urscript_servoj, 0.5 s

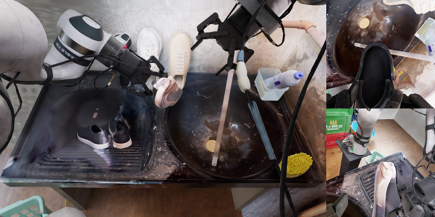R joints 6 -3 -12 -106 42 72 -154, 430 -110 341, -38 70 -61, 61 68 40, 89. L joints 37 7 -44 -121 -52 105 -12, 479 -6 186, -23 -80 -56, 57 -58 59, 54. Camera -2 7 707, 61 -2 -79, -1 -100 2
servoj([0.0962, -0.0553, -0.2162, -1.8423, 0.7311, 1.2551, -2.6873]) # right
rq_move(0) # right
servoj([0.6474, 0.1248, -0.7657, -2.1116, -0.9157, 1.8256, -0.2099]) # left
rq_move(100) # left

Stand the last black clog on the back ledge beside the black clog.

servoj([0.0355, 0.0096, -0.2796, -1.6738, 0.6872, 1.0787, -2.7275]) # right
rq_move(1) # right
servoj([0.7289, 0.0778, -0.7074, -2.2269, -1.0549, 1.8502, -0.1781]) # left
rq_move(213) # left
